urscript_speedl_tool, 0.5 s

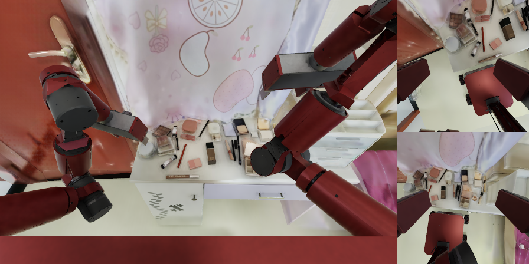R 223 314 406, -5 87 48, 99 0 10, 91. L -211 466 375, 10 94 32, 95 1 -32, 92. Base. Head 0 50. Camera 708, 0 76 65, 100 0 0

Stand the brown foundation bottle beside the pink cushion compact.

speedl(in_tool([0.000, 0.000, 0.000, 0.00, 0.00, 0.00]), a=5) # right
rq_move(1) # right
speedl(in_tool([0.000, 0.000, 0.000, 0.00, 0.00, 0.00]), a=5) # left
rq_move(0) # left
set_base([0.041, -0.028, 0.032])
set_head([0.00, 0.00])
